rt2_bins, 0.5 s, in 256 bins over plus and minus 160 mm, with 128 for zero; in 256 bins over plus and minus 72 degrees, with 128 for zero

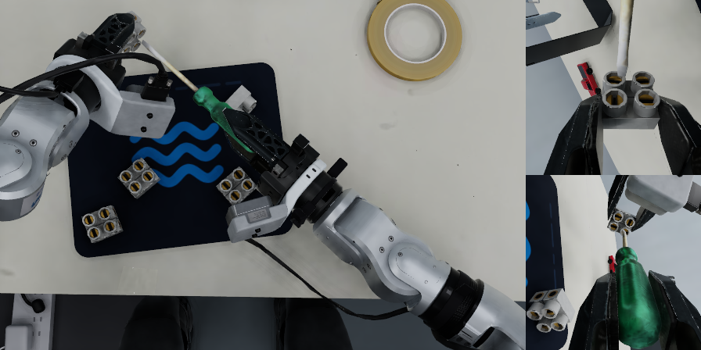R 284 10 110, 67 74 -5, 21 -12 97, 23. L 379 125 103, 73 -29 -61, -49 40 -77, 36. Camera 143 4 728, 14 -4 -99, -1 -100 4

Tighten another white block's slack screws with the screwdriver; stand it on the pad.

0 135 135 128 139 138 128 255 128 128 128 128 128 128 255
